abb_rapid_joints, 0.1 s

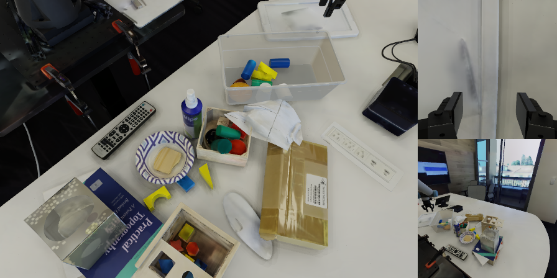R joints -139 -34 69 -125 -90 -5, 493 612 121, 0 0 -100, 73 -69 0, 44. Camera 716 -191 670, -30 34 -89, 74 67 1
MoveAbsJ [-138.7,-33.6,68.7,-125.0,-90.1,-5.4], vmax, fine, tool0;
g_MoveTo 44.3;

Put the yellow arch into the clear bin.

MoveAbsJ [-138.6,-37.6,68.9,-121.2,-90.1,-5.4], vmax, fine, tool0;
g_MoveTo 44.4;
